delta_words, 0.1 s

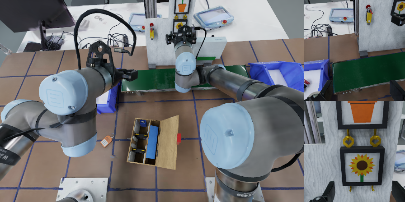R 117 535 639, 3 31 95, 100 0 -4, 87. L -141 435 332, 11 71 70, 99 0 -16, 88. Camera 814, -5 91 41, 100 6 0

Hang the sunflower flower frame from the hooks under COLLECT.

R right 1 down 5 away 31 tipaway 0 open 1 L right 0 tipaway 0
